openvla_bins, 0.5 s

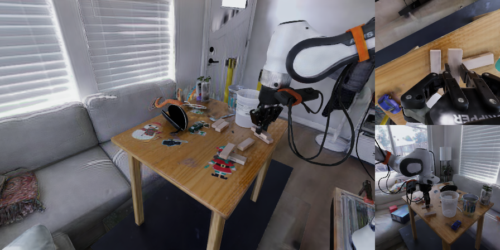R 272 18 675, -3 86 51, -90 20 -39, 25. Camera 404, 2 -86 -50

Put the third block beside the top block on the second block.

128 128 128 128 128 128 0
